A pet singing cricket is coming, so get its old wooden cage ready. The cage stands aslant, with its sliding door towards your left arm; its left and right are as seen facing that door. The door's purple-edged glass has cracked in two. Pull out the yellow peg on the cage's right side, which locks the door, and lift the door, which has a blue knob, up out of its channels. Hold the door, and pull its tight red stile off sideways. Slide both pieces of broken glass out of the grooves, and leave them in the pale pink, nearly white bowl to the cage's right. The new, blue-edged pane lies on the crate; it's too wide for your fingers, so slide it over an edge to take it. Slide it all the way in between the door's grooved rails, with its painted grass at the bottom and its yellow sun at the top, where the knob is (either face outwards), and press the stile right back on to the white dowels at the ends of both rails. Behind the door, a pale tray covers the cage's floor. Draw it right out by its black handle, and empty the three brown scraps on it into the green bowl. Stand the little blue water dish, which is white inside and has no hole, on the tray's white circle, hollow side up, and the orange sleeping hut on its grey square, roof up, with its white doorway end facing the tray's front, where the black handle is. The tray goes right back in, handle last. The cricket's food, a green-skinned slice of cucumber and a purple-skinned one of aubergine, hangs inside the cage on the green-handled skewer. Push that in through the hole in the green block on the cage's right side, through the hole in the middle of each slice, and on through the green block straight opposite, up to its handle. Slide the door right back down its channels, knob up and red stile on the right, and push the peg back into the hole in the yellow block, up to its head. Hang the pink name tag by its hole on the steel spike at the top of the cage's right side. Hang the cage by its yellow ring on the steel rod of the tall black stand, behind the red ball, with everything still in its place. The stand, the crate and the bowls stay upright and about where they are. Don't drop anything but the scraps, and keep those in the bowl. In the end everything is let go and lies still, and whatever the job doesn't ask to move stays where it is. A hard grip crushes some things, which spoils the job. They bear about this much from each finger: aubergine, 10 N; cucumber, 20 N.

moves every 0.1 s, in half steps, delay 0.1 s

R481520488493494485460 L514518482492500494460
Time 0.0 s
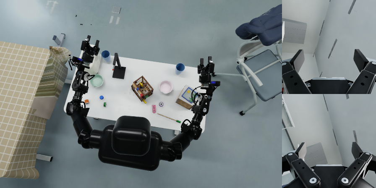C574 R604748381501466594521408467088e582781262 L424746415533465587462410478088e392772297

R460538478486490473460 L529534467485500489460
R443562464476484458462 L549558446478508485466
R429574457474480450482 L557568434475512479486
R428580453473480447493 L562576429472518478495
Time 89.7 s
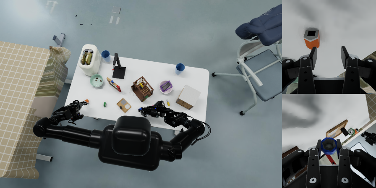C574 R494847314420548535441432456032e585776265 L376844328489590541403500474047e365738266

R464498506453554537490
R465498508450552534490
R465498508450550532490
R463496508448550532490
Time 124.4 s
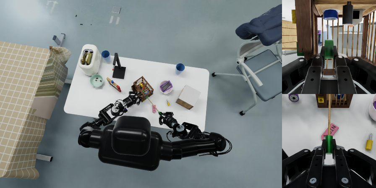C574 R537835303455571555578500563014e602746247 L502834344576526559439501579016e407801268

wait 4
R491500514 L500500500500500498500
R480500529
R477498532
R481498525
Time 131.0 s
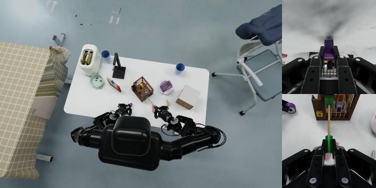C574 R528835314456571555578500563014e599751256 L477852323544570556421500562018e395797259

L500500500500500500495
hold
hold
L500474502
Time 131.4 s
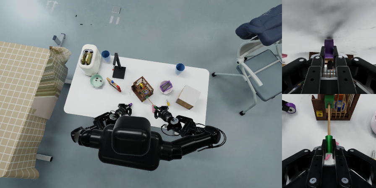C574 R528835314456571555578500563014e599751256 L476851323544570556421500562017e394796259

L501448504502500498500
L510438537517500474508
L515446564529502455500
L505464577538516461500
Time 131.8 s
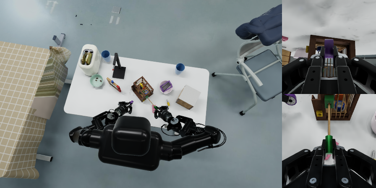C574 R528835314456571555578500563014e599751256 L480839329557554562423508563017e392795261

L508468580546528467500
L505476567537528481500
L500486547525522494500
L502490526514512499500
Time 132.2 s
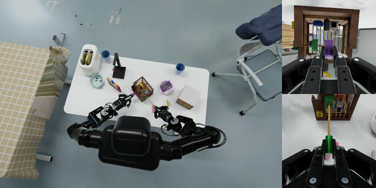C574 R528835314456571555578500563014e599751256 L481834342576526560438502578017e389792266

L498498511
hold
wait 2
L515500511
L528498522
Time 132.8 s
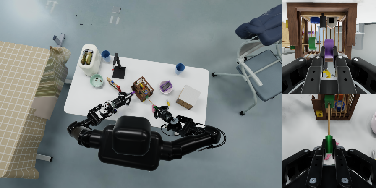C574 R528835314456571555578500563014e599751256 L482835343576526559438500579017e391792269

L541496526
L541496528
L541498528
L540498530
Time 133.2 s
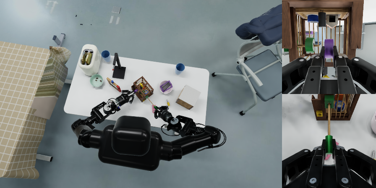C574 R528835314456571555578500563014e599752257 L489834349576526559439500579017e397794274

R492500510 L536498525
R486500520502500502490 L532496522
R486500522 L519498510
R490500519 L507498503
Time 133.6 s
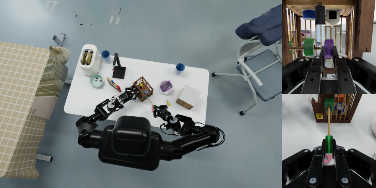C574 R526836317455570555578500563014e598753258 L495834353576526559439500579017e402795277

R492500518
R492500518
R487500524
R482500529
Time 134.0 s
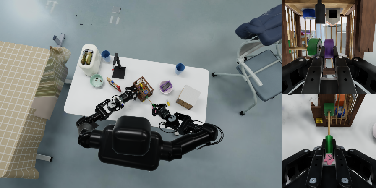C574 R523836321455570555578501563014e596755262 L494834353576526560438500579017e402796277

R480496531 L503500497
R482498529
R492500518
R498500509
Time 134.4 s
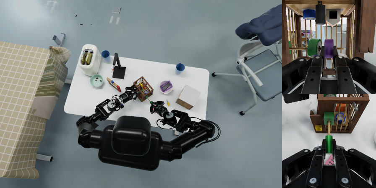C574 R520836325455570555578500563014e595756265 L495834353576526559439500579017e402796277

hold
hold
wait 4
R502498502500500500509 L500500500500500500514
L500500500500500500513
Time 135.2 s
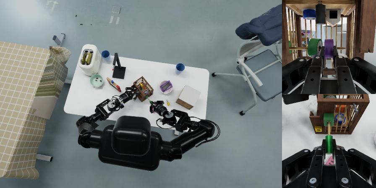C574 R520836325455570555578500563014e594756265 L495834353576526560438500579020e402796277

L502500500500500500509
L505500495
R492498508 L485500481
R486498518 L468500466
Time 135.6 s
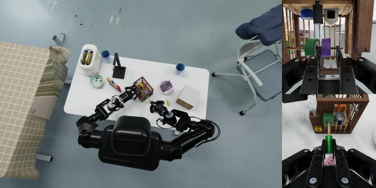C574 R520836325456571555578500563015e594757266 L493833353576525560438500578028e400795276

R479494523 L453506457
R482498520 L446506459
R482502519 L448506469
R482502520 L456506477
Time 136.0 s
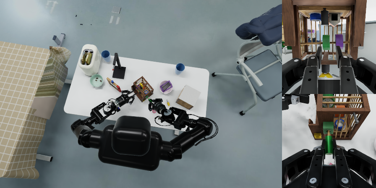C574 R516835330455570556578500563015e592758269 L485833344577525559439501579029e393793271

R485502516 L473504490
R488502511 L487504499
R493500504 L495500503
L495500503
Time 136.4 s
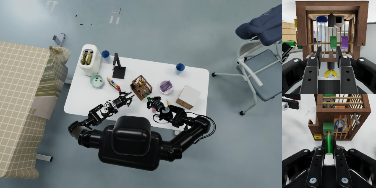C574 R514835333455570556578500563015e590759271 L483834342577525559439501579029e391792269

L493502504
L493502504
L495502503
L496502501
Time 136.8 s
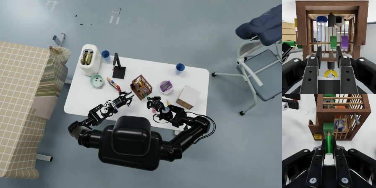C574 R514835333455570556578500563015e590759272 L482834343576526559439500579029e390792269

hold
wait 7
R495502507
R489502517
R490500519
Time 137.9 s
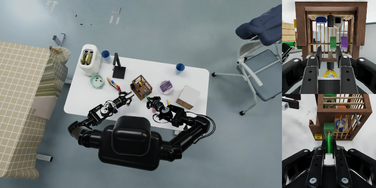C574 R513836334455570555578501563015e589759272 L482834343576526559438500579029e390792268

R493500514
R498500509
R501500506
R503500503
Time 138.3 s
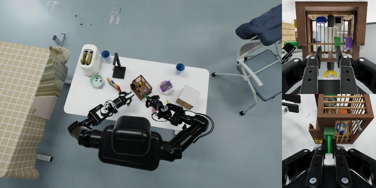C574 R512836335454570555577501563015e588760274 L482834343576526559438500579029e390792268

R503500503
R503500503
R503500503
R503500503
R503500503
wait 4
R500500502500502498521 L483478506498498500513
R500500500500502498521 L468458513495496503513
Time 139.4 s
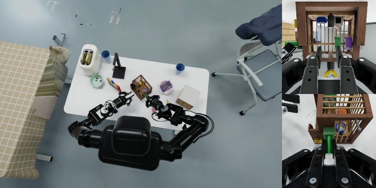C574 R513836336456570556578500562028e588760274 L480831343575527560438501578037e387789269

R497500497500498500514 L446440523492492510508
R497500497 L432428524491490512500
R511486485 L418430529491490512500
R520468473 L411444531489490515500
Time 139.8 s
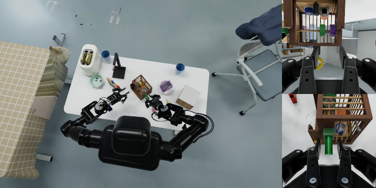C574 R513834335455570555578500563036e589759272 L468820348569536562432503574041e379781269

R530466471500504500500 L403458534488488517500
R535470474500506502500 L402464537488488517500
R558500475503514505500 L404486536487488515500
R577526478506524509500 L406504538489488515500
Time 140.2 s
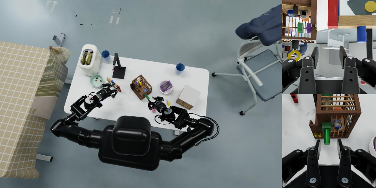C574 R521829330456568560581500559036e595755265 L448813355559550564426502567041e372770269

R590548471504528507500 L429516529491490512500
R595552476505528505500 L453516519494492508500
R599554475507526503500 L481510508
R599554475507524503500 L493504504
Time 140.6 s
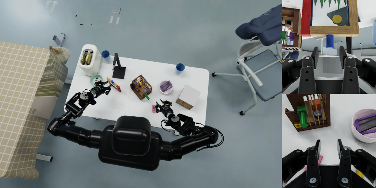C574 R541839326467561572591502540036e599758254 L437817359552557564422500563041e370766270

R593552475506520501500
R587550476508516498500e503522460
R565538481503510497500e501518469
R548528485502508498500
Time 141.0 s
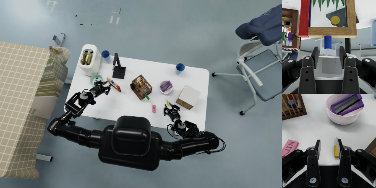C574 R556846322474558577595500532036e600760248 L437817359552557564422500563041e370765270

R521510495
R505506495
R498502498
hold
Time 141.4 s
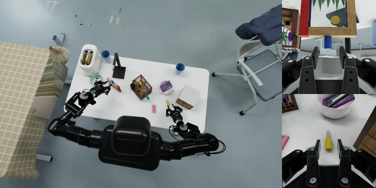C574 R558848322476557578595499530036e599762247 L438817359552557564422501563041e371767271

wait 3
R498518511 L513512513
R497538521 L527524527
R494540520 L531522528
R493534516 L527518527
R496522511 L517512519
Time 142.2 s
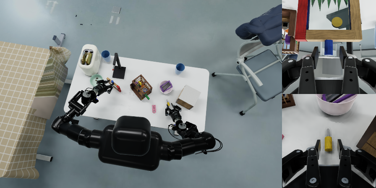C574 R558855326476557578595499530036e597767249 L442821364552557564422500563041e374771274

R497512507 L510506510
R498506502500500500484 L505502505500500500478
R498502500500500500484 L504502501500500500478
R500500500500500500477 L502500500500500500473
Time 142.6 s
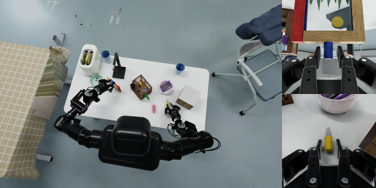C574 R557857326476557579595499530019e596769250 L443822366552557564422501563019e376772276

R500500500500500500485 L502500500500500500485
R500500500500500500492 L500500500500500500490
R500500500500500500492 L500500500502500500491
R500500500500500500492 L500500500502500500491
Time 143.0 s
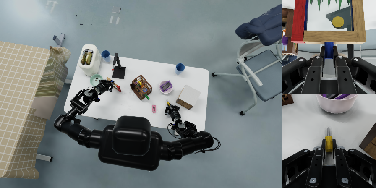C574 R557857326476557579595499530015e596769250 L443822366552557564422500563017e376772276

Le497492505
hold
Le502504500
hold
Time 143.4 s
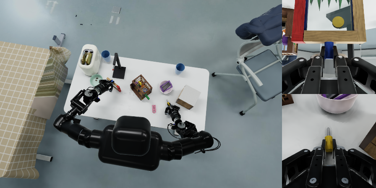C574 R557857326476557579595499530015e596768250 L443822366552557564422500563016e375771276

R500482500 L502474500
R498462500 L502446500
R480462501502494502490 L516424500502504502490
R461474499502490502490 L532420497502506502490
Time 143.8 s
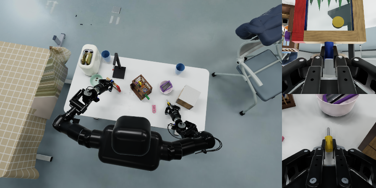C574 R556851326474556578595499532015e597767250 L444815365552558563423501563017e375770277

R435488492502484502490 L569432486504510499490
R416492492505480503490 L592444481506512499490e516488542
R408496490503480503490 L609452473503514497490e524490552
R408496490503480503490 L605452476504516501490
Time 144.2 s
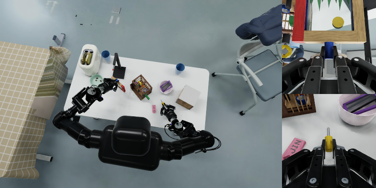C574 R541850324464554576590500543015e595768252 L460805360556558559427501568016e378768283

R406494491505478503490 L607450476504516499490
R406494491505478503490e482530510 L611452473503516497490
R411494489503480503490e479530509 L606454472503514497490e549486563
R417496488503482503490 L602454473502514498490e550472565
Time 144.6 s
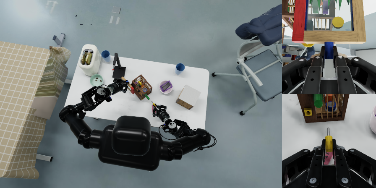C574 R522849323452552571583499556015e592773255 L481798354562558553434501575017e386769294

R436496498503486503490 L575468485504512499490
R457498508502492502490 L548486493504508499490
R473500518 L520514499
R479498523 L509526502e497482507
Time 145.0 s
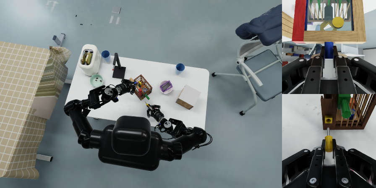C574 R512849323446550568578500562015e589777257 L491795351565557550439500579017e392767300

R489498517 L500520502e493478506
R497498507 L495502505
L499492506
L501494504
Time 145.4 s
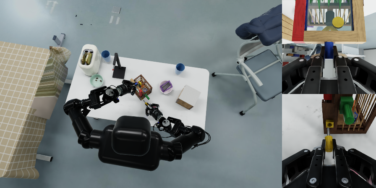C574 R511849325446550568578499562015e587778259 L491799351565558550439501579017e392765301

L501494504
L501496504
L500496502
hold
hold
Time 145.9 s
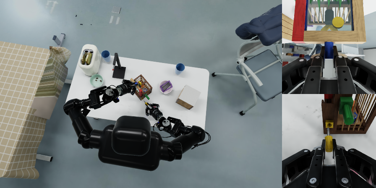C574 R511849325446550568578499562015e587778259 L492798351565557550439500579017e392765301

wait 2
L500504500502500500490
L500508502
L500516498
L500518498e495478507
L500520498e496472509
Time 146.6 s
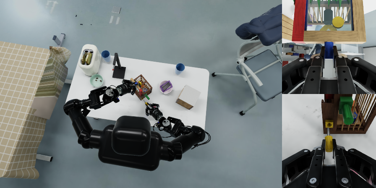C574 R511849325446550568578499562015e587777259 L492800351566556550439501579017e392764301

L497516503
L498514502
L498516500
L500514498e498492502
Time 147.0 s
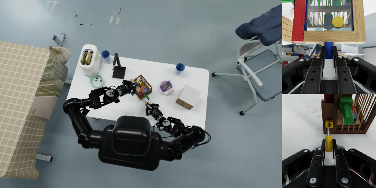C574 R511849325446550568578499562015e587777259 L492802352565556551439500579017e391762302

L500510498e498490502
hold
hold
hold
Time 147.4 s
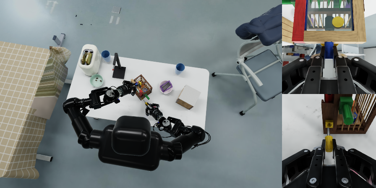C574 R511849325446550568578499562015e587777259 L492804352565556551439500579016e392762302

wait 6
L500520500
L500542500
L499558496
L501558496
L501552496
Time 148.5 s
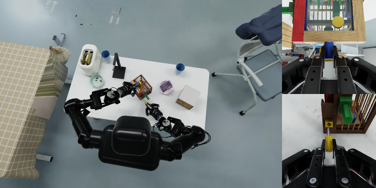C574 R511849325446550568578499562015e587777259 L491814352565556551438499579017e392765301

L501548496
L503534495
L503520495
L503508497
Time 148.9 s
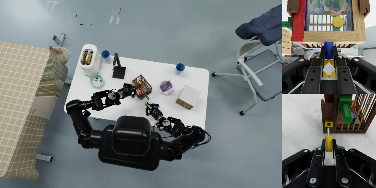C574 R511849325446550568578499562015e587777259 L491819352565556551438500579017e393768301

L503504497
L503502497
L503500497
L503500497
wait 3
R497500505
R492500510
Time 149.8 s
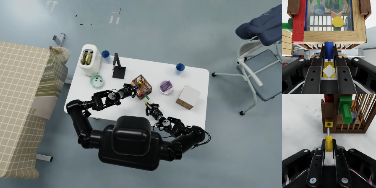C574 R511849326447550568579499562015e587778260 L491820352565556551438500579017e393768301

R489500513
R489498513
R492498508
R492500508
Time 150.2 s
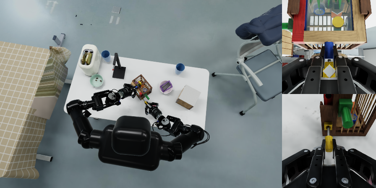C574 R509848328447550568578499562015e586778261 L492820352565556551438500579017e393768301

R490502510
R492498508
R492498508
R490500510
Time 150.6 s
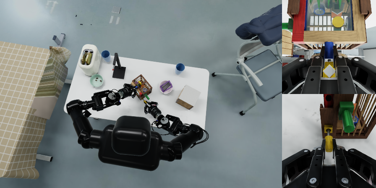C574 R508849329447550568578499562015e585779262 L492820352565556551438500579017e393768301

R490498510
R492498510
R490500510
R492500508
